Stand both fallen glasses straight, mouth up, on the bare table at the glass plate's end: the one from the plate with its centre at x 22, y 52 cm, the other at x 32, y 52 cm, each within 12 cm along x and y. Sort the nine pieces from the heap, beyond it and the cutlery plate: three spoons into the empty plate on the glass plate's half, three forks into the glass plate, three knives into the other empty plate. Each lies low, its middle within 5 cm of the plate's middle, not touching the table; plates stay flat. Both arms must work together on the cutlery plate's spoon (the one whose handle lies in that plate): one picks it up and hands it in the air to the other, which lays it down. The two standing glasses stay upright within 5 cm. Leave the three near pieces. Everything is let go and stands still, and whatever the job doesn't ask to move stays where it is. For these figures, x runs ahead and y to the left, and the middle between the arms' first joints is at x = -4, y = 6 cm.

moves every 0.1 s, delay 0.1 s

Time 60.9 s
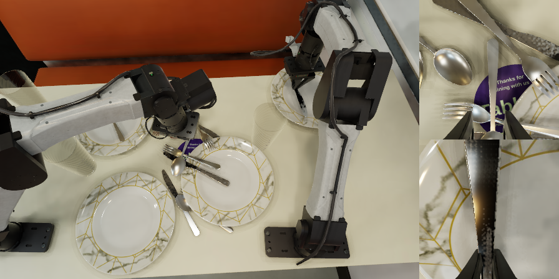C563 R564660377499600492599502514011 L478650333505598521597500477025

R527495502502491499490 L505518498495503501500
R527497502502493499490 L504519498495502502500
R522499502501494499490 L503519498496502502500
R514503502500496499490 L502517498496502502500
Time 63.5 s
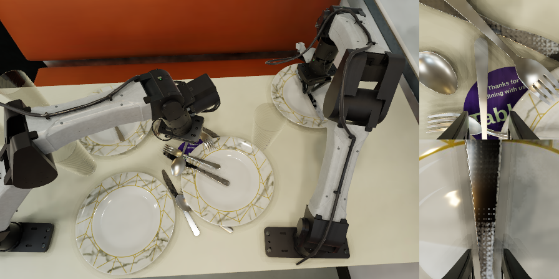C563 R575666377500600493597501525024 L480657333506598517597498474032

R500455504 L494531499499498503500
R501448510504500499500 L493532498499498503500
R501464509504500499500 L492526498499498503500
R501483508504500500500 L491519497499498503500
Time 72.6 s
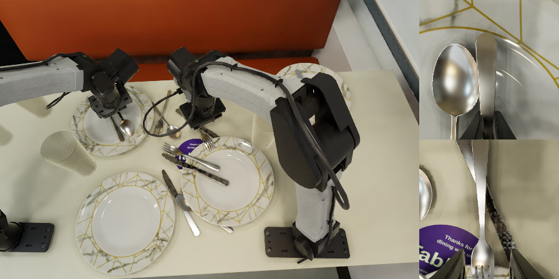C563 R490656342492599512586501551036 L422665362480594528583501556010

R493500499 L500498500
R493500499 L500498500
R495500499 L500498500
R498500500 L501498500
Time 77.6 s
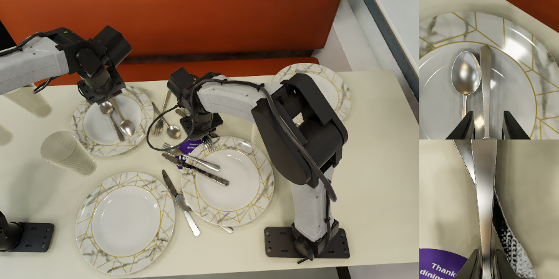C563 R490668340494599511587499550012 L422649363481594529583499556023

R492469509505500504490
R491466510506500505490
R492464509506500505490
R491462510506500506490
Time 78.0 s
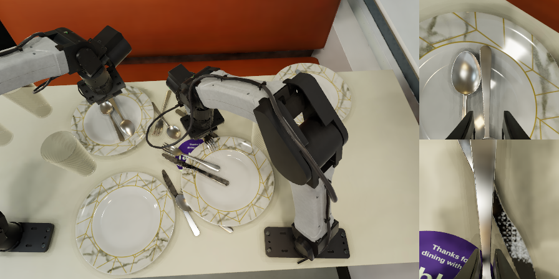C563 R491665339497600508587499550012 L422649363481594529583499556023

R491463511507500506490
R492466509506500506490
R492468508506500505490
R493468509506500505490
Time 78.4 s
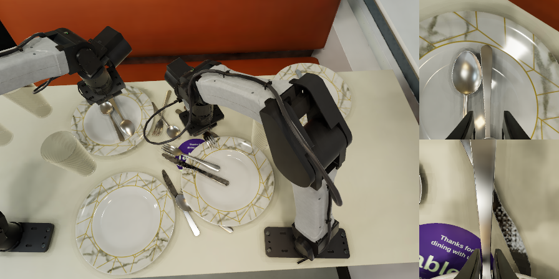C563 R490661339496600509587499550012 L422649363481594529583500557023

R492468509506500505490
R492469509506500505490
R492471508506500506490
R493474508506500506490
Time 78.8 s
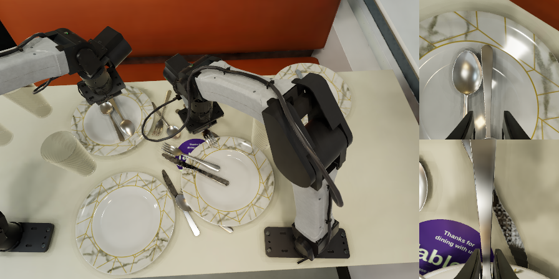C563 R490658339496600509587499550012 L422649363481594529583500557023

R494476507506500505490
R494477507505500505490
R494477507505500505490
R494477507505500505490
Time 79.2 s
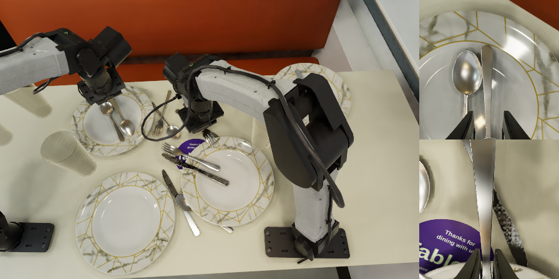C563 R490657340496599509587499550012 L422649363481594529583500557023

R494480506505500505490
R497488504503500503490
R498497501
hold
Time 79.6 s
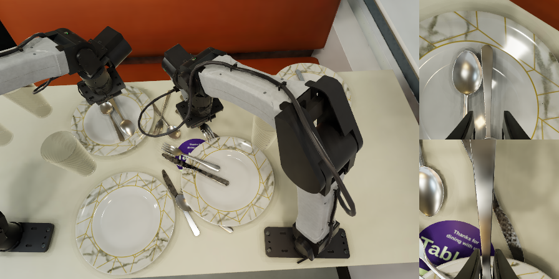C563 R488651341492599514587500550012 L422649363481594529583500557023

R499502500
R500502500
R500502500
R499502500
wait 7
R500502500
R500502500
R500502500
R500502500
R496502492500495500490
R491502484500490500490
R485502471500482500490 L508501502500505500500
R482502460500477499490 L516502504500509500500
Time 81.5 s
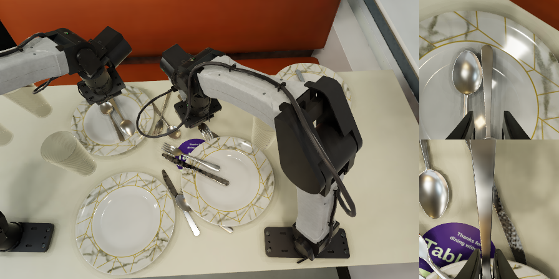C563 R485652340490598515584500555012 L422649363481594529583500556023

R482501454500474500490 L527503506500516500500
R481496455501473501490 L538501509500521499500
R481494455501473502490 L546497512502525498506
R480496455500473502490 L548495513502526497506
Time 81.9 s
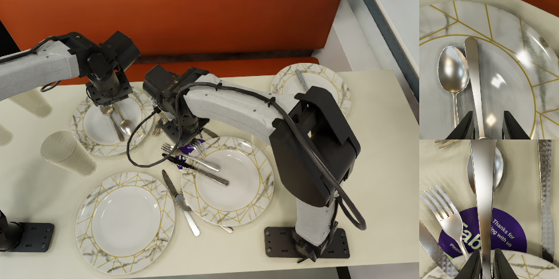C563 R479653329488598513569499572012 L428653363482594529589503545025

R480498454500473502490 L547496512502526497508
R481499454500473502490 L547496512501526497505
R489498465499480501490 L535495509501520498500
R490497465499480501490 L535495508501520498505
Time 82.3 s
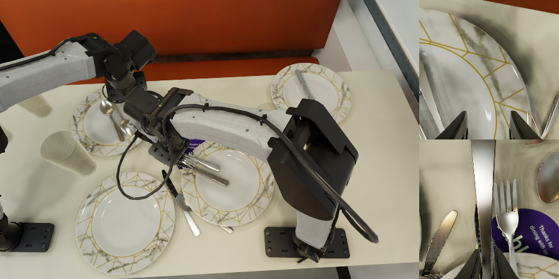C563 R469653315483598510546499589012 L441654366491594532598503520034

R487498463500479502490 L538495509501521497505
R489498467500482502490 L533495507501517497500
R489499464499481502490 L534496505501519498500
R489500463499480501490 L537496507501520498500
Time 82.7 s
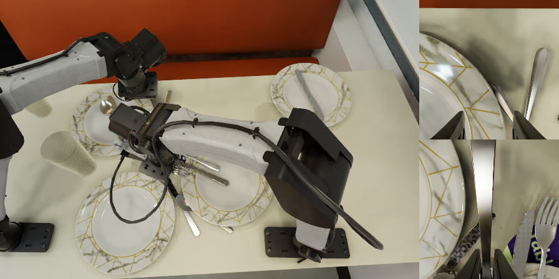C563 R464653308480598508532499595012 L448655368496594533600502506038

R491500467499482501490 L533495506501518498500
R488502464498481501490 L530496504501516498500
R485504463498480501490 L528495503501516498500
R486504467499482501490 L525493503501513497500
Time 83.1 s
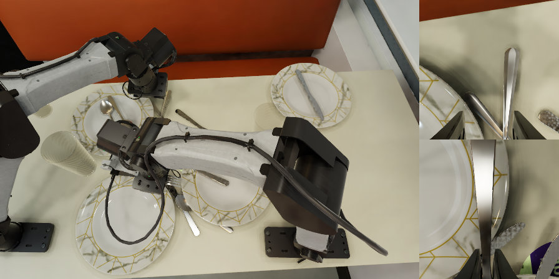C563 R460653299478597504515499599012 L455656370500594533600503491038

R482507465498480501490 L519494501501509497500
R479509465498480501490 L514493500501506497500
R481509469498482501490 L512493501501504497500
R482511470498482500490 L512493501501503497500
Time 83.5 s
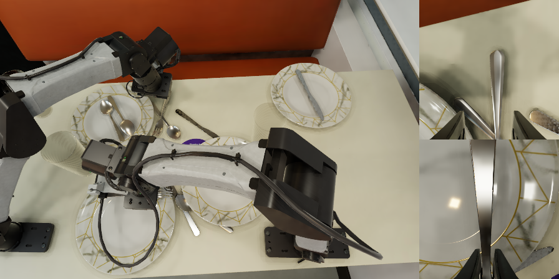C563 R453655288476597499495499600012 L458656370503595532599503484038

R483512474499484500490 L512493501501503497500
R484513475499485501490 L511493500501503497500
R488512476498487500490 L509494500501502498500
R493512483498490500490 L506496500
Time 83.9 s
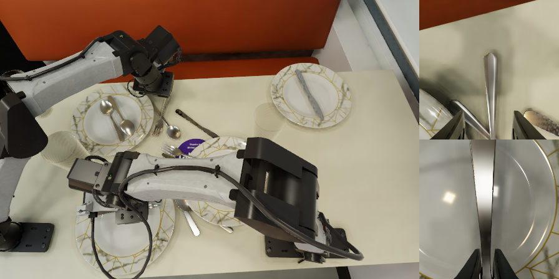C563 R448658282476597496482499598012 L460655371505594533598501482038

R496513489498493500490 L503498500
R499514492498495500490
R503515491498496498490
R506517491498497497490
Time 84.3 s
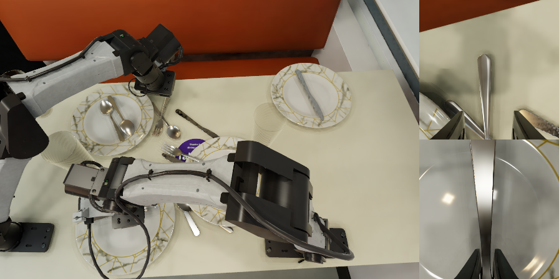C563 R445659282474596496479498598012 L461654371506594533598500482038

R508520491498497496490
R509522490498497496490
R511521490498497495490
R512519490498497495490
